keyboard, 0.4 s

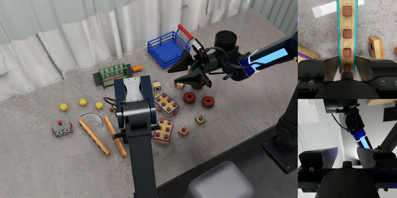R 76 704 605, -92 2 -39, 39 -11 -92, 45. L -50 1001 529, -1 100 0, -97 -1 -24, 31. Camera 1037, 0 81 59, 100 1 0

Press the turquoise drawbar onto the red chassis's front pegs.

R> x1 L> d1 f3 s3 x31
